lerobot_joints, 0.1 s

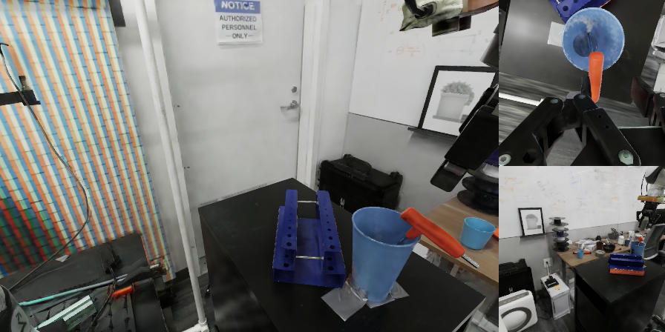R joints -21 10 -3 -107 13 109 45, 542 -180 236, -4 26 -96, 96 27 3, 44. Camera 219 -297 373, 42 81 -42, 88 -48 -4
{"j1.pos": -21.0, "j2.pos": 10.4, "j3.pos": -2.8, "j4.pos": -106.7, "j5.pos": 13.2, "j6.pos": 109.0, "j7.pos": 44.6, "grip.pos": 50}

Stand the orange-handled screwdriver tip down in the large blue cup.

{"j1.pos": -21.3, "j2.pos": 11.5, "j3.pos": -3.1, "j4.pos": -104.6, "j5.pos": 12.2, "j6.pos": 106.5, "j7.pos": 45.0, "grip.pos": 50}
